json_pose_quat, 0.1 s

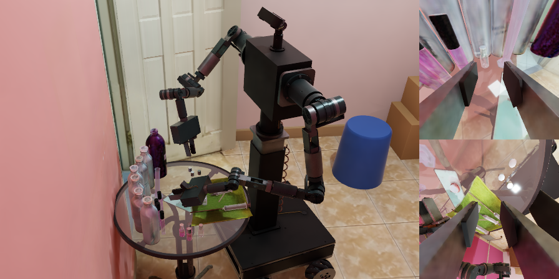R 413 23 151, -8 32 -94, -81 -57 -12, 27. L 545 193 74, 75 -53 -40, -59 -80 -4, 33. Camera 864 1539 1303, -28 -78 -56, -94 34 0
{"right": {"position": [0.413, 0.023, 0.151], "rotation": [0.125, -0.880, 0.444, 0.109], "gripper": 0.027}, "left": {"position": [0.545, 0.193, 0.074], "rotation": [0.155, 0.792, -0.272, 0.524], "gripper": 0.033}}

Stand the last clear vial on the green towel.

{"right": {"position": [0.415, 0.037, 0.174], "rotation": [0.154, -0.814, 0.544, 0.136], "gripper": 0.026}, "left": {"position": [0.574, 0.168, 0.061], "rotation": [0.074, 0.831, -0.122, 0.537], "gripper": 0.031}}
